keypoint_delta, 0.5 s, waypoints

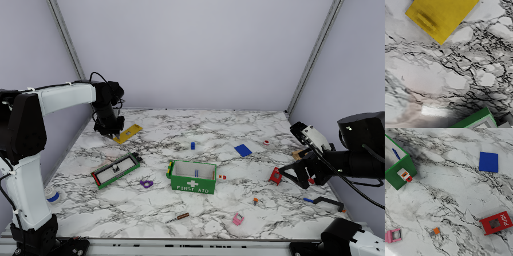R 286 406 335, -43 69 58, 81 0 59, 95. L -314 535 572, -6 98 17, 99 4 12, 24. Camera 643, 1 65 76, 100 -1 0

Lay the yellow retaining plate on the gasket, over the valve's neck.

R500500500500500500500500500 L494520542468499513490499478
